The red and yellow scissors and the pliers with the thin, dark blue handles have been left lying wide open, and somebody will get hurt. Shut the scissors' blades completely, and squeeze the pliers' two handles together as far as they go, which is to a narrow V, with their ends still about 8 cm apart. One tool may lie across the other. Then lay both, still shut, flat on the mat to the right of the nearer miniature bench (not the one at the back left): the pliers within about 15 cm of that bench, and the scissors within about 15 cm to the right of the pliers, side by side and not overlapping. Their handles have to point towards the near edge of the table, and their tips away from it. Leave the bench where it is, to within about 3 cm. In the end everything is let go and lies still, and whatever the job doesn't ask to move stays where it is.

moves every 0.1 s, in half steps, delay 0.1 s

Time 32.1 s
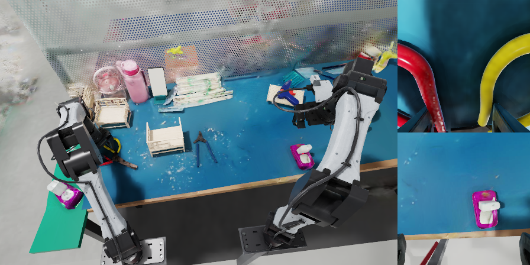C556 R582649359495591541599501511096 L400712368520597486554501584037

L502502498500500498464
L502502498500500498464
L502500498500500498464
L502482498
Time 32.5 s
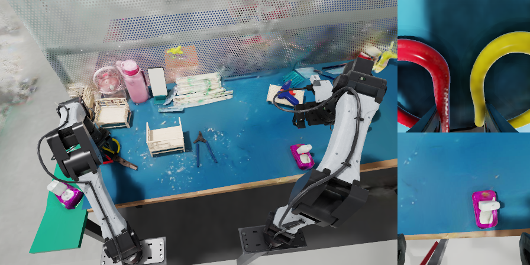C556 R582649359495591541599501511096 L401712368520597486554501584037

L502464498
L502438498
L500412498
L500426498
L505450490
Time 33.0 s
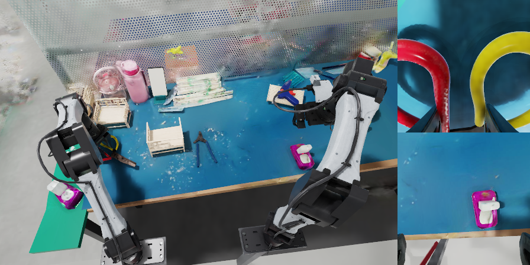C556 R582649359495591541599501511096 L400705370520597487554500584037

L507470486
L505476488
L502476494
L500478496
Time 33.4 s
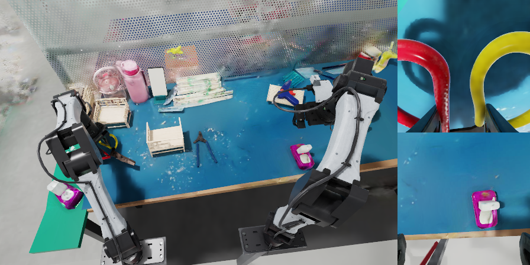C556 R582649359495591541599501511096 L401703369521597485554501584037

L500478498
L498480502
L498482502
L498484504
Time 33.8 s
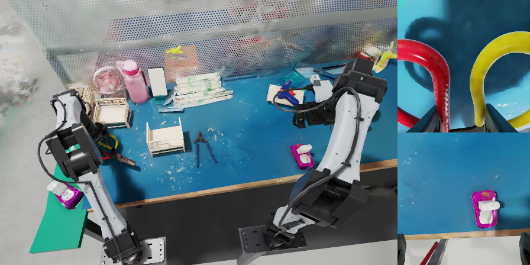C556 R582649359495591541599501511096 L401702368522596484554502584037

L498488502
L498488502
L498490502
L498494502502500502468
